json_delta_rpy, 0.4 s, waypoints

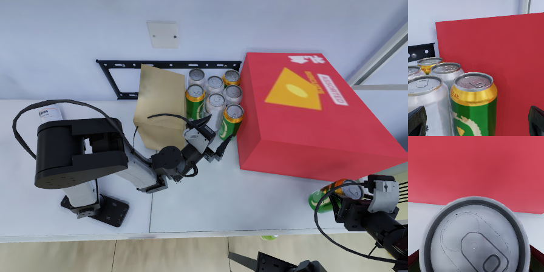R 229 -346 168, 67 24 -70, 32 -95 -3, 67. L 306 24 167, 90 -42 10, -42 -91 -1, 85. Camera 7 0 693, 44 9 -89, 32 -95 6

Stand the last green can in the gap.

{"right": {"position": {"x": 13.1, "y": -3.5, "z": 23.1}, "rotation": {"roll": -2.2, "pitch": -5.6, "yaw": 0.5}, "grip": 0.27}, "left": {"position": {"x": -1.2, "y": 0.0, "z": -29.9}, "rotation": {"roll": 5.5, "pitch": 3.8, "yaw": 0.2}, "grip": 0.87}}
